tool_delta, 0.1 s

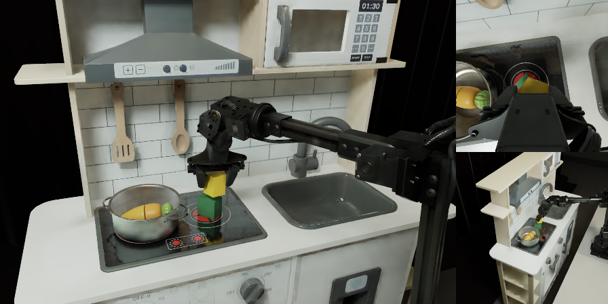R -16 310 604, -9 91 40, 98 1 21, 38. Camera 451, 1 39 92, 100 -3 0

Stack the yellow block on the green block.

R503498511499501501462
